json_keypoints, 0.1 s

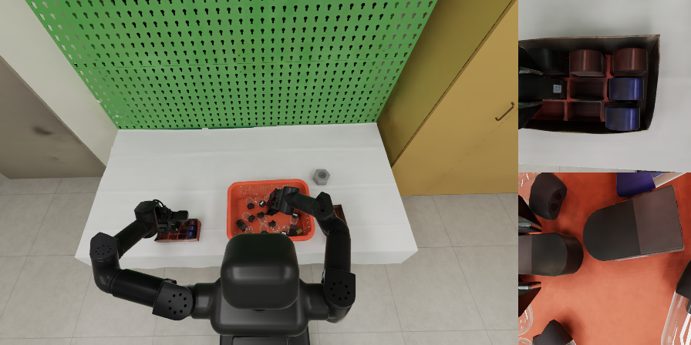R 516 -31 27, 3 37 -93, -100 8 0, 46. L 384 474 96, 0 0 -100, -100 -2 0, 22. Camera -89 -21 1403, 53 3 -85, 1 -100 -2
{"right": {"points": [512.7, -75.7, 138.1, 549.1, -33.7, 26.6, 482.8, -28.6, 26.8]}, "left": {"points": [383.6, 474.9, 215.6, 363.1, 473.9, 95.5, 405.0, 475.0, 95.6]}}

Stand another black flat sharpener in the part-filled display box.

{"right": {"points": [512.7, -75.7, 138.2, 527.4, -32.1, 26.8, 504.7, -30.3, 26.8]}, "left": {"points": [382.7, 474.7, 215.4, 346.8, 473.4, 95.0, 421.2, 475.2, 95.8]}}
